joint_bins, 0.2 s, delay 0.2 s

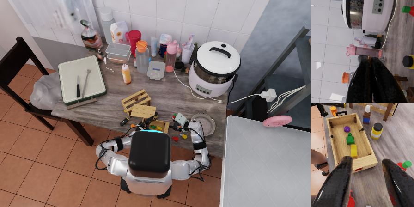R joints -27 -48 6 -11 15 48 63, 311 -119 130, 39 71 -58, 88 -47 1, 37. L joints -35 40 -68 -4 34 19 26, 335 8 140, 77 -64 5, -1 -9 -100, 3. Camera -176 -20 1191, 51 1 -86, 6 -100 2

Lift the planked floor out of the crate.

111 139 156 133 116 143 122 103 129 134 130 145 124 116 136 0
